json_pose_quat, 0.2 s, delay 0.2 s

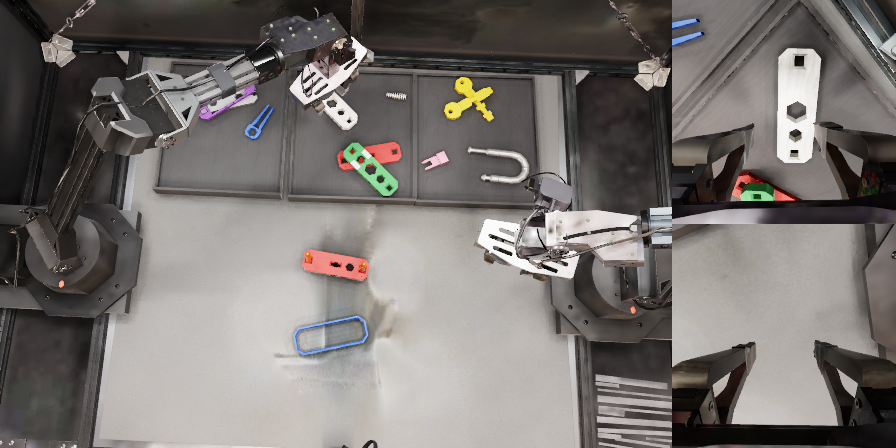R 12 -269 102, -1 0 -100, -32 -95 0, 49. L 313 41 53, -2 1 -100, 73 -68 -2, 49. Camera -164 10 1061, 23 1 -97, 5 -100 0
{"right": {"position": [0.012, -0.269, 0.102], "rotation": [0.002, -0.987, 0.162, 0.004], "gripper": 0.049}, "left": {"position": [0.313, 0.041, 0.053], "rotation": [0.009, -0.918, -0.397, 0.004], "gripper": 0.049}}

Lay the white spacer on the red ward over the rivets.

{"left": {"position": [0.326, 0.040, 0.045], "rotation": [0.004, -0.921, -0.389, 0.002]}}
